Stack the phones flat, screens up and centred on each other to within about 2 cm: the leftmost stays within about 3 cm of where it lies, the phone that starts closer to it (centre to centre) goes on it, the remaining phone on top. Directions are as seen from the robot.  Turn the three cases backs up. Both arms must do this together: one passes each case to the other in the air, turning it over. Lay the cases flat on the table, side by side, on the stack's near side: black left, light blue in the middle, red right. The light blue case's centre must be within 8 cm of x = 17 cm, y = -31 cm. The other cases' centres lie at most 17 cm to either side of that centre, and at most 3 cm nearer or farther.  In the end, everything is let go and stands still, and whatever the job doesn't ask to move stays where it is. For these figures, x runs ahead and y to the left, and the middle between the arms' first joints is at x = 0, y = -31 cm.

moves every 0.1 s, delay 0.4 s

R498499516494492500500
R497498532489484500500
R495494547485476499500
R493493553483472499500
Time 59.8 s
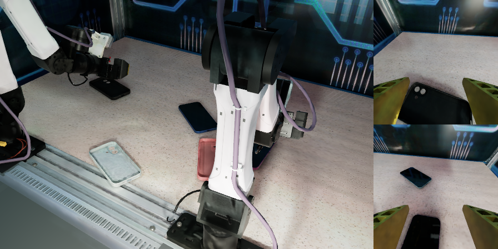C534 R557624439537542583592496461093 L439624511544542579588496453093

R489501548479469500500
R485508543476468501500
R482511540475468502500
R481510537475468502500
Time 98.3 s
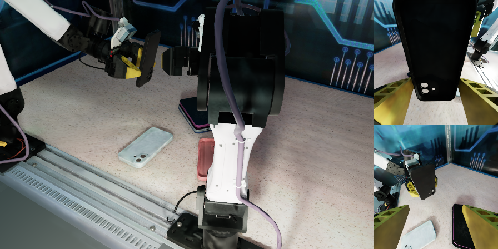C534 R495587448438524575579520558092 L473602460589520460462489408074

R481480487510489501500 L502469491504500487490
R493492493502496501500 L498481497503500493490
R499496496 L497485499502499495490
R499496496 L497485499503499495490
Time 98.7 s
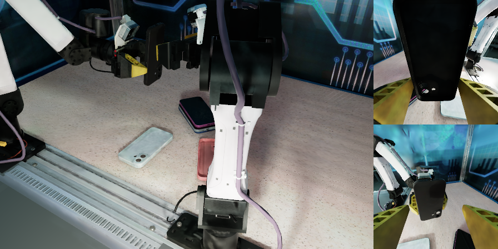C534 R488578448423503563563503577092 L479595451589507454455493411074

R499495496 L497485499503499495490
R499495496 L497484500503499494490
R499494496 L497483500503499494490
R499494496 L498483499504499493490
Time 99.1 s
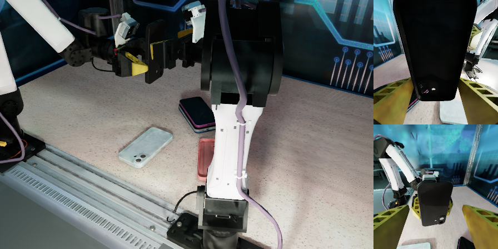C534 R485576447420501560560501580092 L480593450588505453453494412074

R498494496 L498483499504499493490
R498495496 L498482499504499493490
R498494496 L498482500504499493490
R499495496 L498482499504499493490
R499495496 L498482499504499493490
R499495496 L498482499504499493490
R499494496 L497482500504499493490
R494502494499498501500 L499486492503501495490
R490509492497497500500 L501490484502504497490
R485512490497496500500 L501491477501506497490
R482510489497495500500 L502492474501507498490
R483505490499495500500 L501491479502506497490
R485500492501496500500 L500490483502505497490
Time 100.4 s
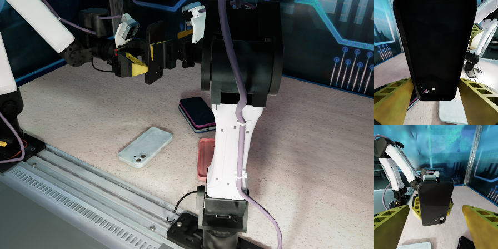C534 R485577446420502560560502580092 L480594449588505453453492412074

R489497495502497500500 L499489489502503496490
R491496496502497500500 L499488491502502495490
R495496497 L499487494503501495490
R496496498 L499487495503501495490
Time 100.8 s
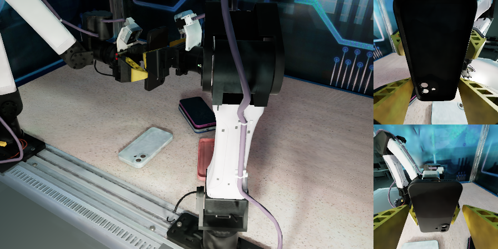C534 R480581444417504556556506583092 L481594442584506446447490416074

R498493500503500500500 L499487499503500495490
R501491501503500500500 L499486502503499494490
R500491501503500500460 L499486502503499494490
R500491501503500500460 L499486501503499494490
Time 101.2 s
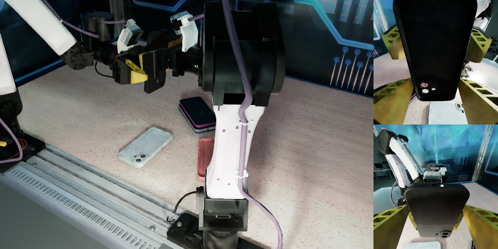C534 R479581443416504554554506584092 L481595440583507444445489417074

R500492501503500500460 L499486500503500494490
R500491500503500500460 L499486500503499494490
R500491500503500500460 L499486501503499494490
R500492500503500500490 L499486500503499494490
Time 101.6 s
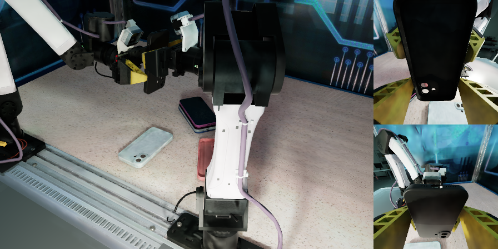C534 R479581443416504554554506584075 L481595439583507444445489417074

R500491500503500500490 L499486500503499494490
R500491500503500500490 L499486500503499494490
R500492500503500500490 L499486500503499494490
R500492500503500500490 L499486500503499494490
R500491500503500500490 L499486500503499494490
R500492500503500500490 L499486500503500494490
R500491500503500500490 L499486500503500494490
R500492500503500500490 L499486500503500494490
R500491500503500500490 L499486500503499494490
R500491500503500500490 L499486500503499494490
R500492500503500500490 L499486500503500494490
R500491500503500500490 L499486500503500494490
R500491500503500500490 L499486500503500494520
R500491500503500500490 L499486500503499494520
R500492500503500500490 L499486500503499494518
R500491500504500500490 L499486500503499494500
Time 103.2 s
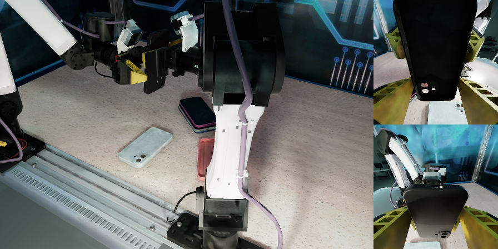C534 R479581443416504554554506584075 L481595439583507444445489417074

R500491500504500500490 L499486500503500494500
R500491500504500500490 L499486500503500494500
R508495504500505499490 L496487513503496494500
R516498508497510498490 L494487527503491495500
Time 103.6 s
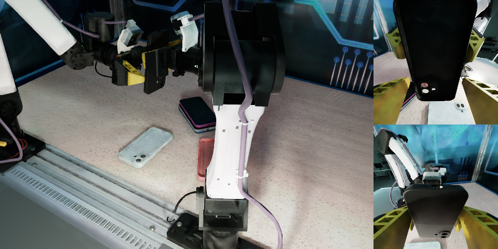C534 R479581443416504554554506584075 L481595439583507444445489417092

R511506510488516496490 L484487546503485495500
R504512510482520494490 L475488556503481495500
R494517508476521493490 L466488560503478496500
R487519508473521492490 L462488557504479496500
R487521508471523492490 L460488553504480496500
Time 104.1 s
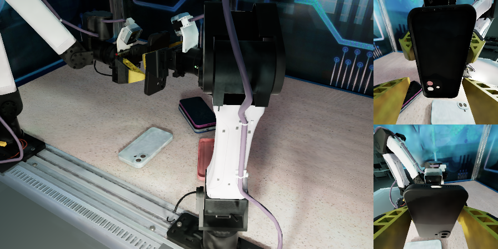C534 R480583444418507557557510581075 L480595444585506448449490415092

R490523508470525492490 L460490552503481497500
R491523508469526492490 L459493550502482498500
R492525508469526492490 L460492549503483498500
R492529508467527492490 L459492548503483498500
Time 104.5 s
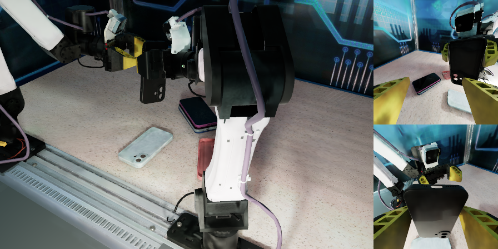C534 R476590445430528566571523566075 L470594466596506472473491404092

R492532506467527492490 L460492548503483498500
R492531504467527492490 L460492550504482498500
R491530503468526492490 L461491554504481498500
R491529501468526492490 L467489551505483498500
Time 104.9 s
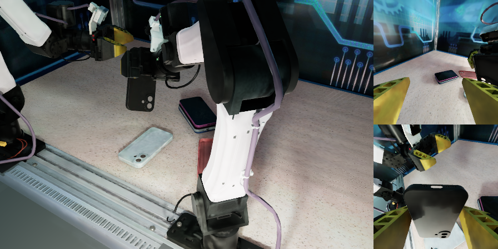C534 R469597446446553565584532543075 L457593485600506498498492400092

R490529498467526492490 L472487547506485498500
R490529496467525492490 L480486536507488498500
R490530493466525491490 L485487529506490499500
R490531491466524491490 L493491514504495499500
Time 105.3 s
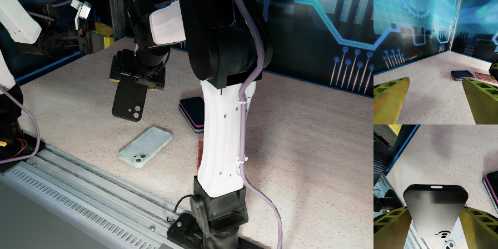C534 R463606448464577553593534513075 L443594502598506519520491402092

R490531488465524490490 L499494505502500500500
R489538483463524490490 L500496502
R488544479461523490490 L500496502
R491550474466519492490 L500496503
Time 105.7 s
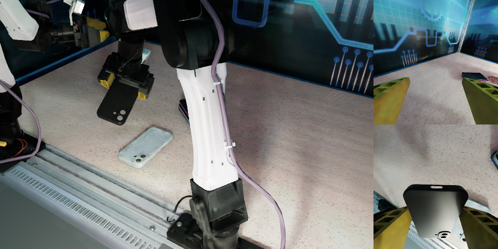C534 R457615451479592533594528483075 L437593511595505530530493405092

R496553468471514493490 L500496503
R500541467479509495490 L500496503
R498528475486506497490 L500497503
R501512485492503498490 L500498502
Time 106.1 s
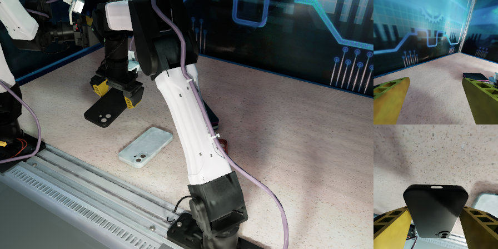C534 R450626454489599509589514457075 L437593511595505530531493405092

R506505491496501497490
R506504492496500497490
R506505492496500497490
R505504492496500497490
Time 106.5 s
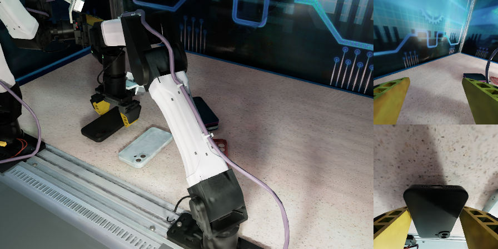C534 R449637450493600495585504448075 L437591512595504530531494405092

R505504492496500497490
R505504492496500497490
R505504492496500497490
R505504492496500497490
R505504492496500497490
R505504492496500498490
R504504493496500498490
R503504495497500498490
R503504496
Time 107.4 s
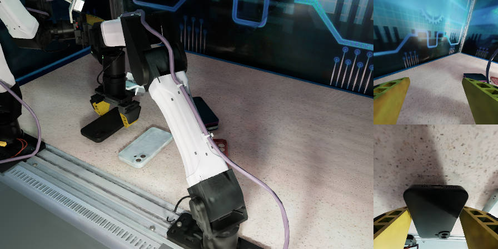C534 R449637450493600494585503448074 L437591512595504530531494405092

R502504497
R501504498
R501504498
R501503498
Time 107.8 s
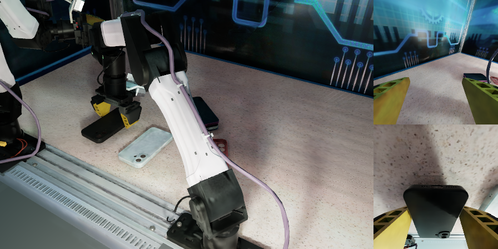C534 R450637448494600492585501448074 L437592512595504530531495405092

R501503498
R501503498
R501503498
R501503499
R501503499
R501503499
R501503499
R501503499
R501502499
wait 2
R501504498499498500490
R502507496499495500490
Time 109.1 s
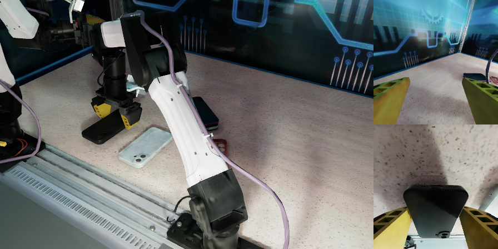C534 R450638448495599491585500448074 L437591512595504530530495405092

R502509496499494500490
R502511495499493500490
R501508498500494500490
R500507500500495501490
R499505501501498501490
R498504501501501501490
R498504501501501501519
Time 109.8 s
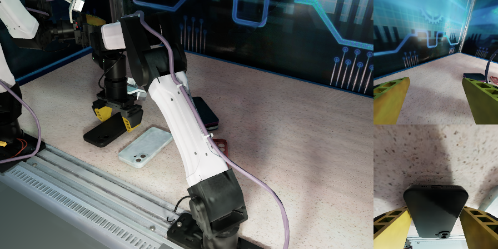C534 R451639446496599489587498450074 L437591512595504530530495405092

R498504501501500501519
R498504501501500501517
R498504502
R498504502
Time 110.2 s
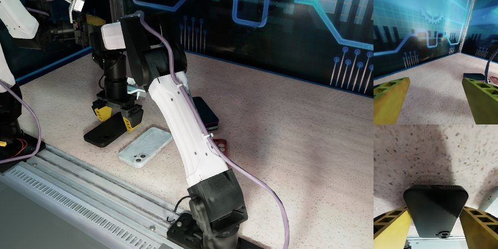C534 R451639446496599489587498451075 L437591512595504530530495405092

R498504502
R498489502
R498473502
R511458494502498501500
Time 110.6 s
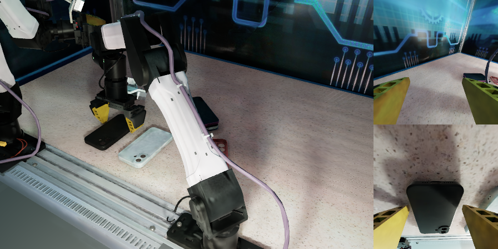C534 R451639446496599489587498451092 L437591512595504530530495405092

R524445486504495500500
R546452472505491499500
R561456466508487499500
R570467469512486500500
R569478477515484501500
R565485481516482502500
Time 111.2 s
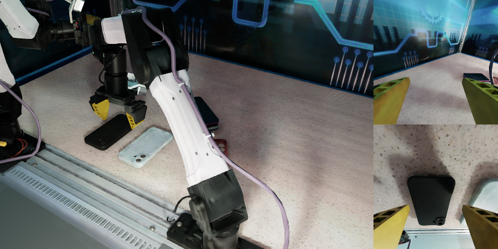C534 R454633443497599488588497453092 L437591512595504530530495405092

R563488482517481502500
R563487482518480501500
R564487481518480500500
R564493480517479499500
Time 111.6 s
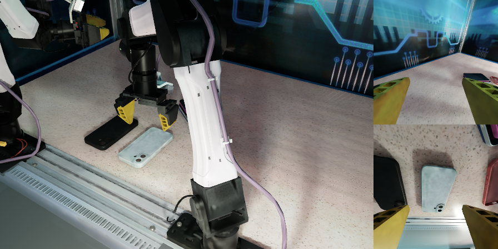C534 R477625427500599489593496463092 L437591512595504530530495405092

R565501479516479499500
R550514486513481498500
R534523495512483497500
R516522506511486498500
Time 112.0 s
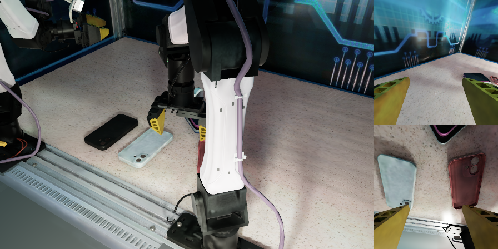C534 R498624416499600498597500475092 L437591512595504530530495405092

R508516513511490498500
R504503519511494499500
R500496520510497500500
R500494516508498500500
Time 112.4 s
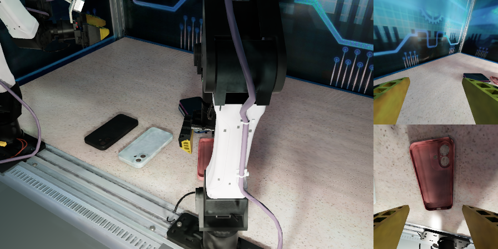C534 R514631406500600502599501487092 L437591512595504530530495405092

R500494513507499500500
R500495512507499500500
R500495512507499500500
R500495511506499500500
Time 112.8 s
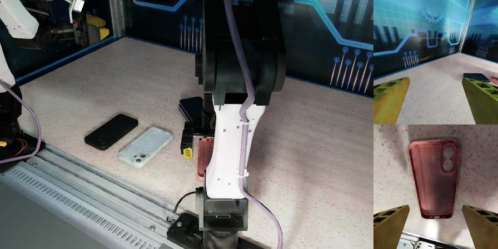C534 R514634407500600507600501492092 L437591512595504530530495405092

R501495510506499500500
R501495510506499500500
R501495511506499500500
R500495511506499500500
R500495510506499500500
R500495510506499500500
R500495510506499500500
R500495510506499500500
R501495510506499500500
R500502508502498500500
R499510505499496500500
R499514504497495500500
R500515505497495500500
R500511505499495500500
R500509505499496500500
R500506505
R500508504500498500500
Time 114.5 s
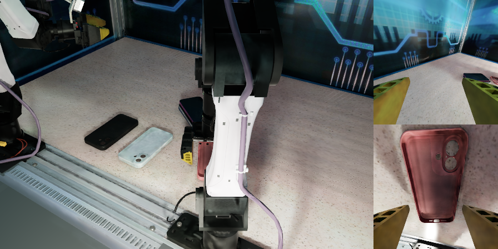C534 R514638406500600501600500494092 L437591512595504530530495405092

R500508504
R500508504
R500508503500499500460
R500508502500499500460
